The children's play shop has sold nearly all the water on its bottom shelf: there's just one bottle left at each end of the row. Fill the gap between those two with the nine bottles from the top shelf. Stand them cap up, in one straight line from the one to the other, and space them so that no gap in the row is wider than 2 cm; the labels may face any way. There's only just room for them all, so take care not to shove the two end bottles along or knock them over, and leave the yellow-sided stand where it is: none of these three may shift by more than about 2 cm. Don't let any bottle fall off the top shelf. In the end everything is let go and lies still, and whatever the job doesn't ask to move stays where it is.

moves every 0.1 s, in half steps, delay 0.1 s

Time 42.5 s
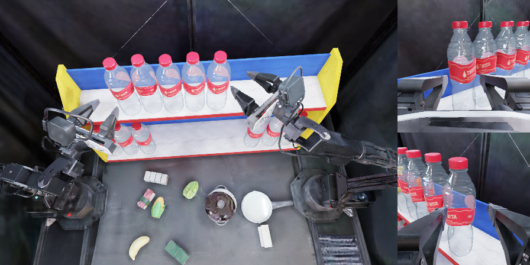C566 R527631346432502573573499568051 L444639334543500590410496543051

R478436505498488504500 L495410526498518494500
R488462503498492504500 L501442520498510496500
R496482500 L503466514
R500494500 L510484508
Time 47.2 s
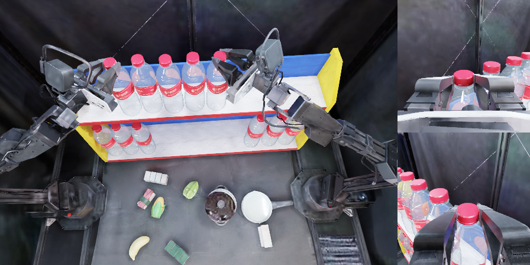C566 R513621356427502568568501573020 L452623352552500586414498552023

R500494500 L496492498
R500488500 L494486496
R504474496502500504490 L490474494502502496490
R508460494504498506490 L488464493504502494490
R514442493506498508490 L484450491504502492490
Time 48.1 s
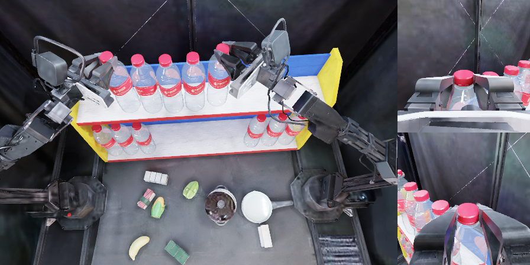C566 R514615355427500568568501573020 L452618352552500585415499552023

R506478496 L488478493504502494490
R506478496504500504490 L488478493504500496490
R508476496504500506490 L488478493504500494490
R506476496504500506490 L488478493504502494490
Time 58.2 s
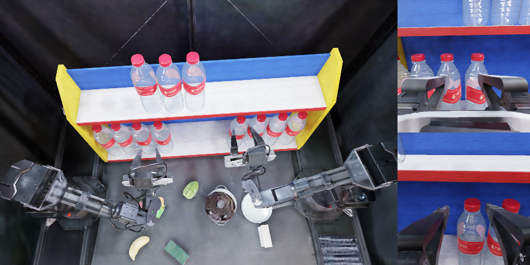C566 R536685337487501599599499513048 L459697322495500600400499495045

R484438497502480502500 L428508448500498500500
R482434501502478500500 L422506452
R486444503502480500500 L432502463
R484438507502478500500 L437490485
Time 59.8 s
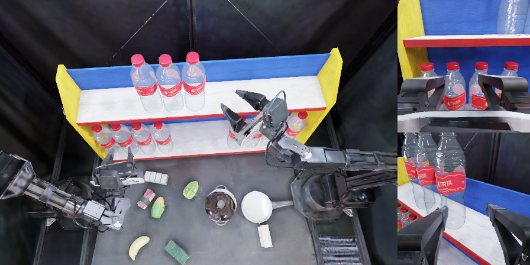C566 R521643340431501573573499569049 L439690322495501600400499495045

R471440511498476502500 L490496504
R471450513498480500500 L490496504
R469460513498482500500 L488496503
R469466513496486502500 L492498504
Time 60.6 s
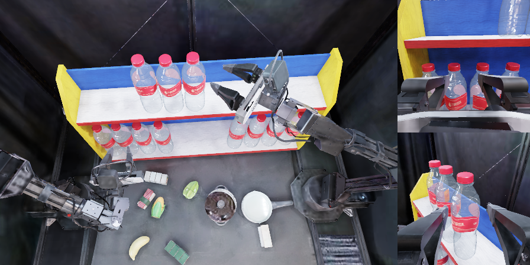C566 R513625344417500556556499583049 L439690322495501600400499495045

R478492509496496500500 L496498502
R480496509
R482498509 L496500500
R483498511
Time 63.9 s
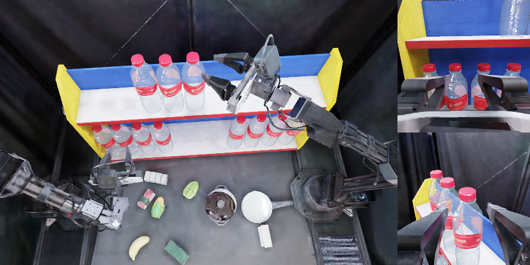C566 R508621347416501554554500584049 L438690323495500600400499495045

R461506524
R459504524
R463502520
R467502518
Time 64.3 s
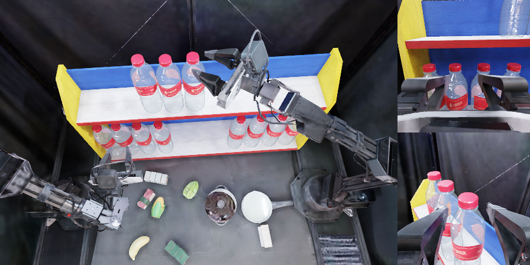C566 R502622351416501554554500584049 L438690323495500600400499495045

R473500515
R477500515
R481498511
R483500511
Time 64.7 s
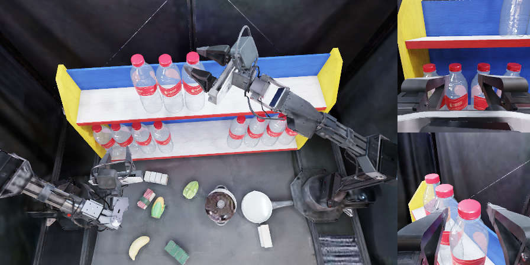C566 R497622354416502554554500584049 L438690323495500600400499495045

R490498506500498500460
R494500504498498500460
R498498500498500502464
R498500500498500502479
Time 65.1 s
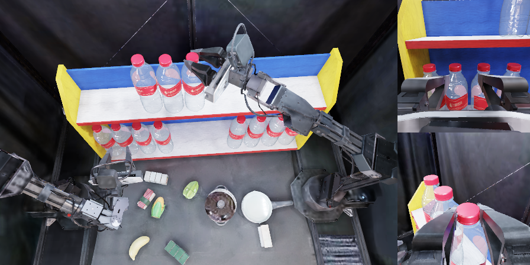C566 R496622355416502553553500584021 L438690323495500600400499495045

R500498500500500500481
R500498498500500500482
R498500496500498500482
hold
R500494496
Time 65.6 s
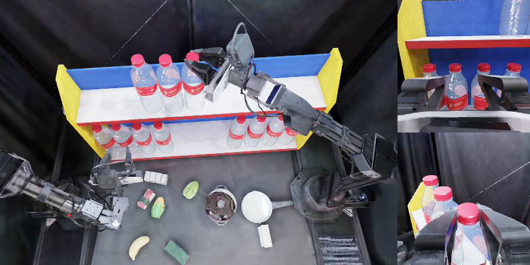C566 R496622355416502554554500584019 L438690323495500600400499495045

R502488498
R506472494502500504490
R510456492504500508490
R517438489504498510490
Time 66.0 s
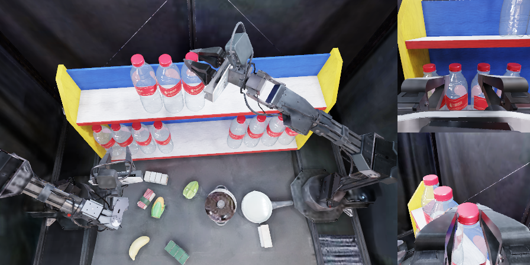C566 R495622355416503554554500584019 L438690323495500600400499495045

R523420487505498512490
R519436487504498510490
R513456489504498510490
R508472492502498506490
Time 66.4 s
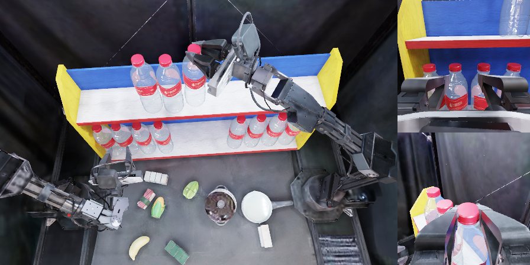C566 R497614354416500554554500584019 L438690323495500600400499495045

R508476492504498506490
R508476490502498506490
R508476492502498506490
R508476492504498506490
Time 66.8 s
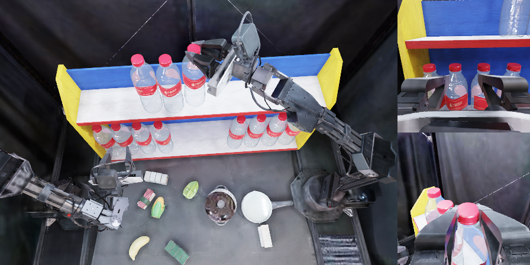C566 R497614354415500553553500585019 L438690323495500600400499495045

R508476494504498506490
R508476492504498506490
R508476492502500506490
R508476494502500506490
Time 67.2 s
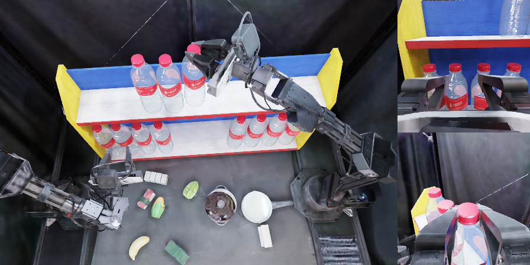C566 R497614354415500553553500585019 L438690323495500600400499495045

R508478494502498506490
R510476492502498506490
R508476492502498506490
R510476492504500506490
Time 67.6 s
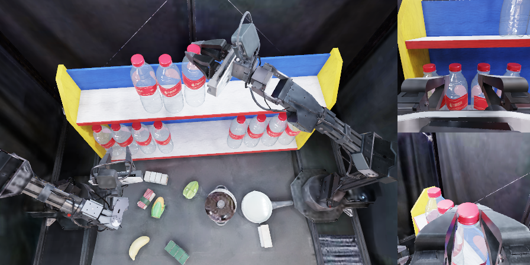C566 R497614354415500553553500585019 L438690323495500600400499495045

R510476492504500506490
R510476494504498506490
R508476492502498506490
R508476490502498508490
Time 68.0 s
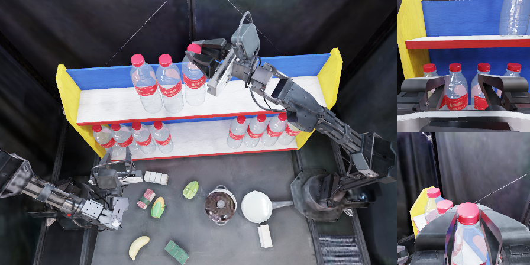C566 R497614354415500553553500585019 L438690323495500600400499495045

R515476471502498506490
R523478447
R530478421
R537472402502496506490
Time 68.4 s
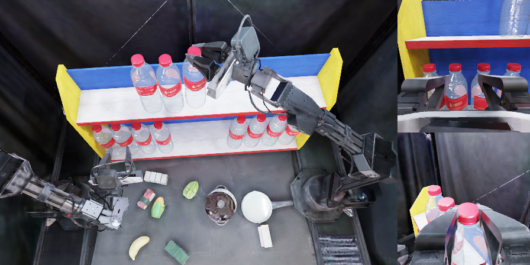C566 R497615352416501554554500584019 L438690323495500600400499495045

R536470422502498504490
R535474432
R535478440502504504490
R535488440502510502490
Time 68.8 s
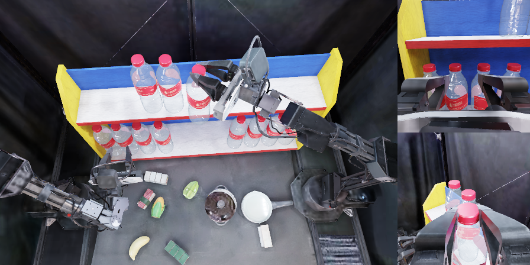C566 R500615339416501554554501584019 L438690323495500600400499495045

R533492436502512502490
R531510445502514502490
R530524457504518502490
R533542476504524502490
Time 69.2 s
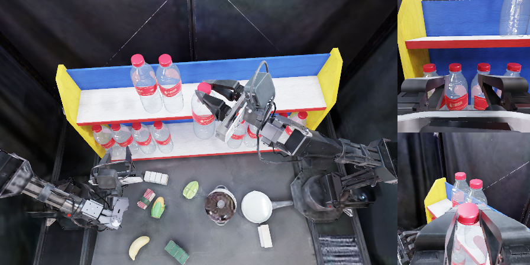C566 R503618329420503560560501580019 L438690323495500600400499495045

R533554486504530502490
R526536493504522502490
R524536499506524502490
R522548503506530504490
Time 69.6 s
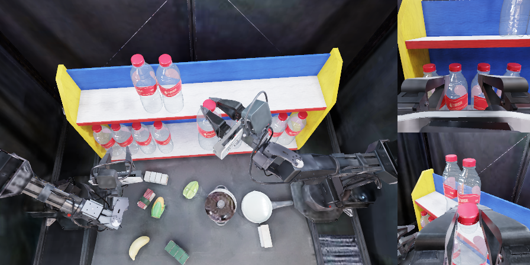C566 R507628326430503571571501570019 L438690323495500600400499495045

R518552503506528502490
R512560499506530500490
R514564499504532500490
R514554499504530500490
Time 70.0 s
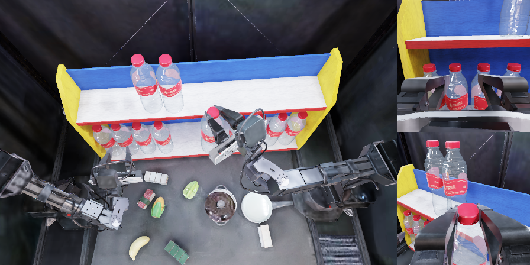C566 R510639327444503583583501556019 L438690323495500600400499495045

R514556499506530500490
R516560499506532502490
R514548499506528502490
R514552497506528500490
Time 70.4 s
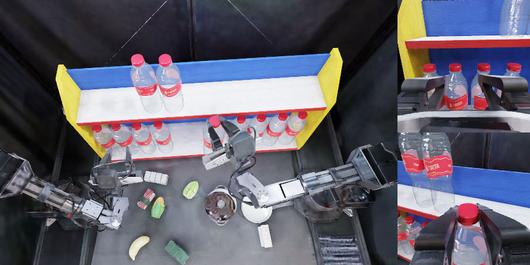C566 R512651327460504592592501540019 L438690323495500600400499495045

R516556497506530502490
R514544497506522502490
R514546497506522502490
R514556497506524502490
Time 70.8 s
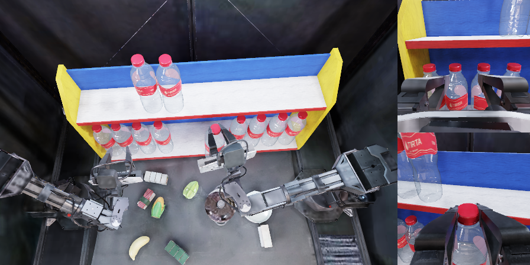C566 R513662328475503597597500525019 L438690323495500600400499495045

R514548495506522500490
R514552497504520500490
R516558501504520502490
R516562501504518502490
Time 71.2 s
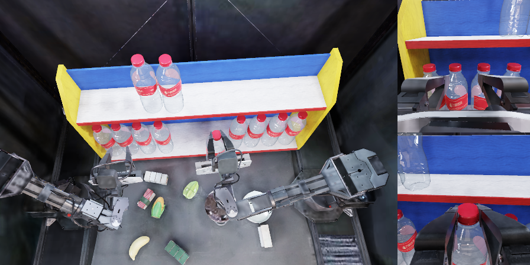C566 R515673327488503599599500512019 L438690323495500600400499495045

R519558517506512500490
R522556535506508500490
R520544537506506500490
R519526553506504500490
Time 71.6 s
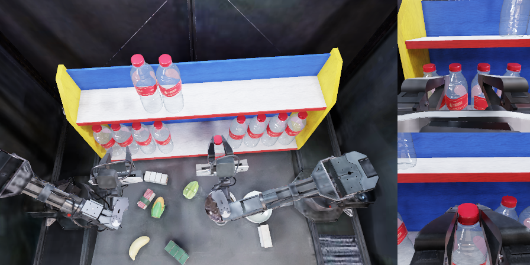C566 R517685330494502600600500506019 L438690323495500600400499495045

R517512563506502500490
R516498551506502502490
R518486551506502504490
R516480545506500504490
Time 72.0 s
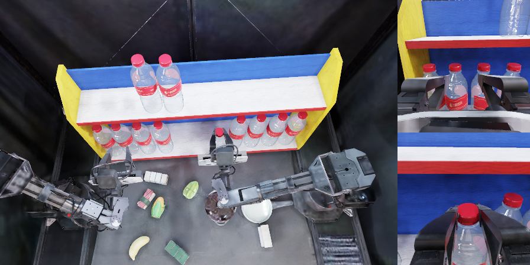C566 R519691340496503600600498504019 L438690323495500600400499495045

R514474537506500506490
R516470535508500506490
R517470531508500506490
R515472527508500506490
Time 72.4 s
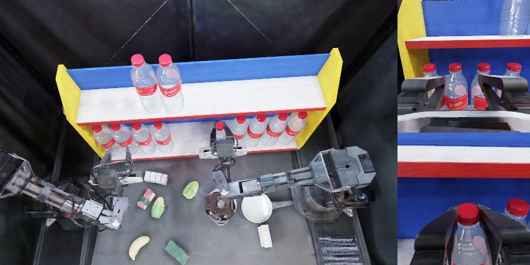C566 R519692346496503600600497504019 L438690323495500600400499495045

R513472523506500506490
R513474519506500506490
R513474515508500506490
R513476517508500506490
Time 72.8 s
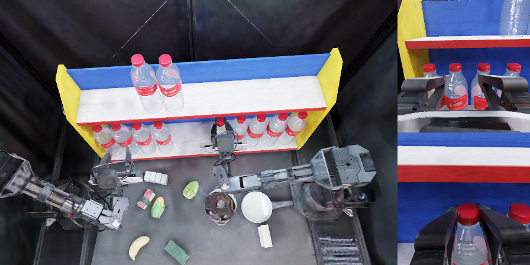C566 R520692349496503600600497504019 L438690323495500600400499495045

R513476517508500506490
R511476515506500506490
R512474511506500504490
R512474505506500504490
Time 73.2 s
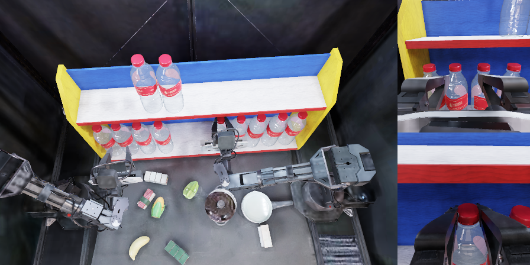C566 R520693352496502600600498504019 L438690323495500600400499495045

R512472503506500504490
R510470500508500506490
R510468500508500506490
R512470501508500504490
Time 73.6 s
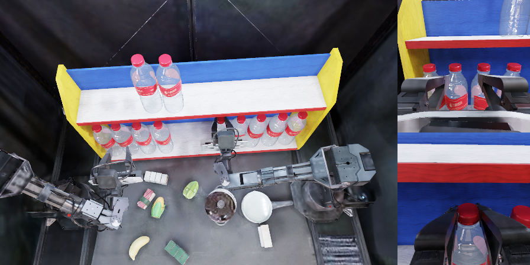C566 R520693352495503600600498505019 L438690323495500600400499495045

R512470501506500504490
R512470501506502506490
R510468500508500510490
R508466498507500512490
R508470498507500512490
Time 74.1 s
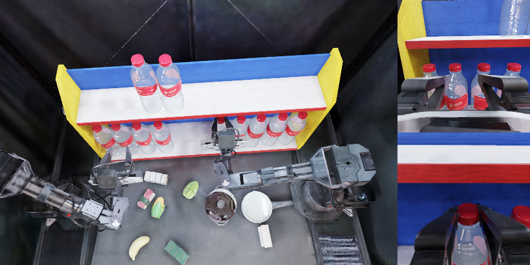C566 R520693352495502600600499505019 L438690323495500600400499495045

R506474498508500508490
R506488498506500504490
R504502498504500500490
R504502498504500500527
